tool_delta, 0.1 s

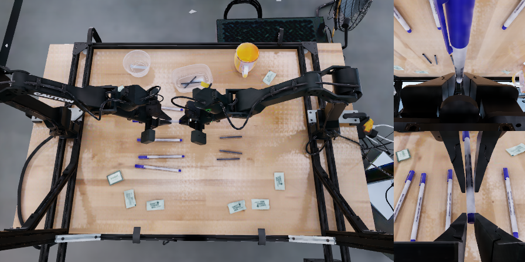R -54 861 315, -78 63 2, 3 0 100, 7. L -103 862 316, 75 66 -1, 1 0 100, 8. Camera 972, -1 95 31, 100 1 0

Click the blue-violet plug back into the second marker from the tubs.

R501500498500502500493 L498500499500498500492
